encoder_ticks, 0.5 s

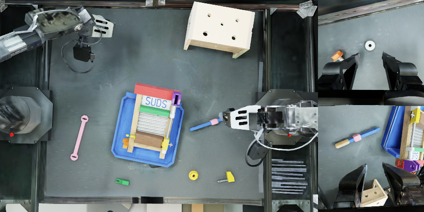R joints 1 -37 51 -1 53 -93, 5 -224 158, 1 38 -92, -8 92 38, 32. L joints 44 8 23 14 45 136, 310 192 81, 28 -6 -96, -21 -98 0, 43. Camera -4 -1 859, 5 -2 -100, 1 -100 2
2058,1623,2624,2037,2649,996,32,2544,2140,2313,2203,2559,3598,43

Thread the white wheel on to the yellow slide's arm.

2058,1623,2624,2037,2649,996,31,2554,2170,2296,2197,2567,3588,43
